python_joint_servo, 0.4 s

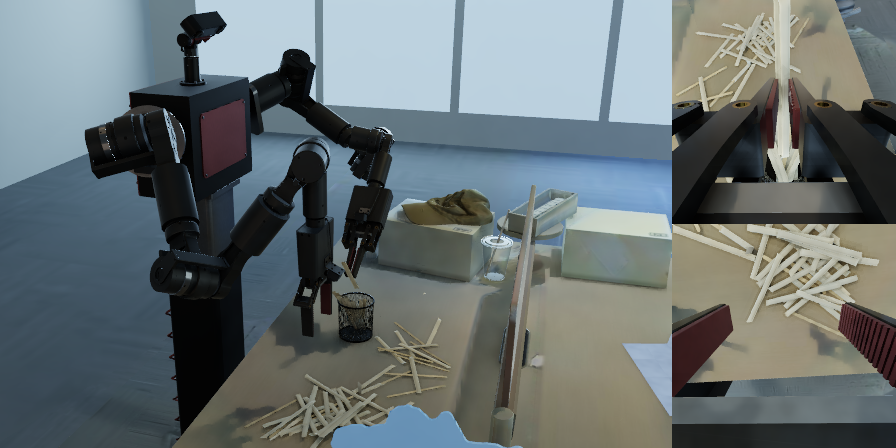R joints -69 60 127 -110 45 143 16, 446 -434 181, 0 2 -100, -1 -100 -2, 86. L joints 23 86 -41 -75 -68 54 14, 425 -165 188, 0 -75 -66, -100 0 0, 9. Camera 943 -1675 885, -32 88 -34, 94 35 0
right.servo_j([-1.207, 1.056, 2.210, -1.921, 0.793, 2.488, 0.279])
right.gripper.move(0.086)
left.servo_j([0.397, 1.506, -0.719, -1.316, -1.187, 0.950, 0.249])
left.gripper.move(0.009)

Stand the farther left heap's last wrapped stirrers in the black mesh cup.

left.servo_j([0.455, 1.500, -0.727, -1.325, -1.182, 0.900, 0.288])
left.gripper.move(0.003)
